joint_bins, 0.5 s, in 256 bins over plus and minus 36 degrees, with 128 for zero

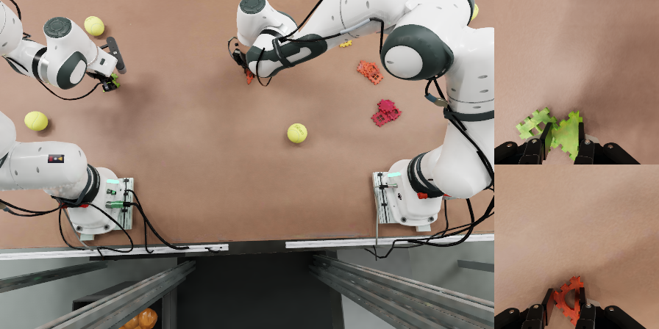R joints 39 44 13 -97 -13 140 90, 426 -5 12, 0 0 -100, -52 -86 0, 33. L joints 1 14 0 -157 25 175 46, 395 512 13, 7 3 -100, -93 -35 -8, 33. Camera -168 23 1052, 22 -1 -97, -3 -100 0

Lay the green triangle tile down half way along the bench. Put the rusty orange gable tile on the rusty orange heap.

128 127 128 127 128 129 128 0 127 128 129 128 130 129 127 1
